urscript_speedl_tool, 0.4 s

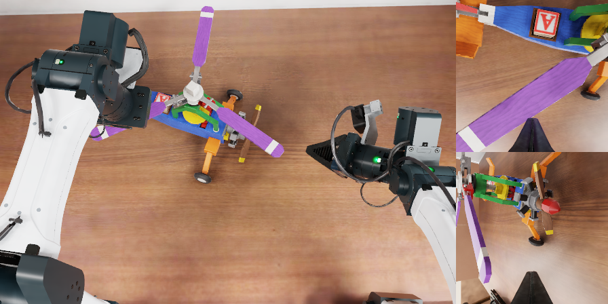R 153 731 282, -77 49 40, 54 84 1, 0. L -177 679 332, 3 96 26, 99 0 -14, 0. Camera 904, -1 93 36, 100 1 0

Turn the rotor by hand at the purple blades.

speedl(in_tool([0.000, 0.000, 0.000, 0.00, 0.00, 0.00]), a=5) # right
rq_move(255) # right
speedl(in_tool([0.087, -0.046, 0.030, 0.01, 0.01, -0.11]), a=5) # left
rq_move(255) # left
